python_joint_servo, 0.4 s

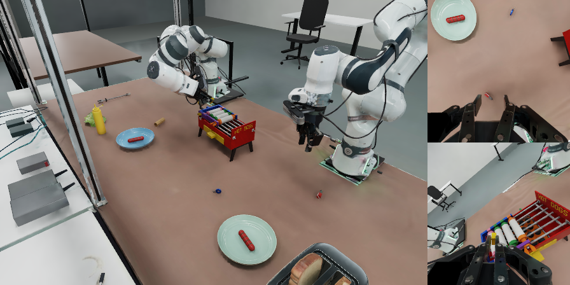R joints 18 62 45 -45 3 61 -85, 377 -48 260, -80 -2 -60, 35 79 -50, 9. L joints -14 -36 5 -159 3 123 13, 331 469 241, 0 0 -100, -41 -91 0, 45. Camera 1126 908 806, -53 -65 -55, -78 63 0
right.servo_j([0.323, 1.077, 0.781, -0.781, 0.053, 1.070, -1.487])
right.gripper.move(0.009)
left.servo_j([-0.248, -0.631, 0.083, -2.767, 0.046, 2.139, 0.230])
left.gripper.move(0.045)

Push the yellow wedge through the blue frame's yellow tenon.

right.servo_j([0.163, 1.069, 0.866, -0.886, 0.047, 1.051, -1.895])
right.gripper.move(0.000)
